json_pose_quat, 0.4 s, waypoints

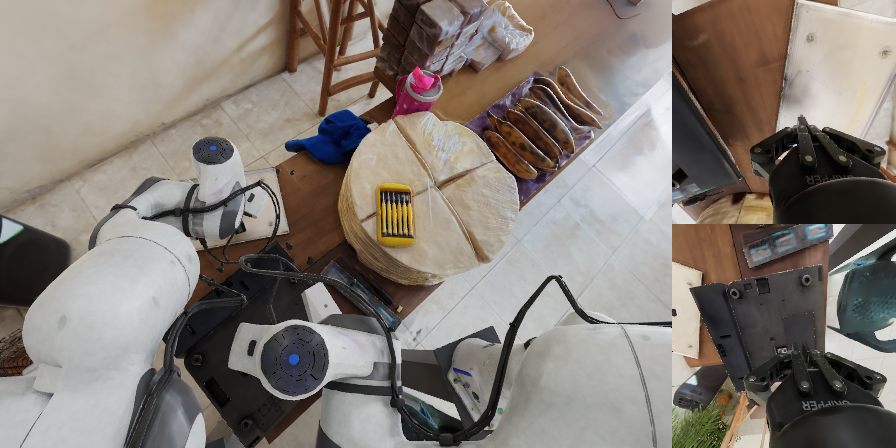R 204 92 209, 0 0 -100, -97 -24 0, 12. L 565 131 64, -2 2 -100, 100 7 -2, 1. Camera 224 100 914, 28 -25 -93, -32 -93 15
{"right": {"position": [0.204, 0.092, 0.209], "rotation": [0.000, -0.788, 0.615, 0.000], "gripper": 0.012}, "left": {"position": [0.565, 0.131, 0.064], "rotation": [0.012, -0.680, -0.733, 0.000], "gripper": 0.001}}

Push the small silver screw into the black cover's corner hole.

{"left": {"position": [0.557, 0.130, 0.084], "rotation": [0.003, -0.244, -0.970, -0.003], "gripper": 0.000}}
